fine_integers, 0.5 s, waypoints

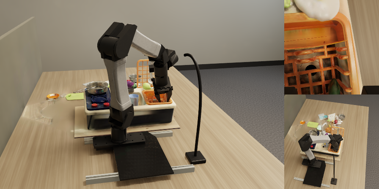R 163 -229 94, 32 -18 -93, -17 -98 14, 25. Camera -903 115 597, 90 -20 -38, -22 -98 1
16319,-22863,9385,29280,-2117,5034,2527

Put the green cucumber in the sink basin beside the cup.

16110,-22961,8404,29347,-2169,4903,1591
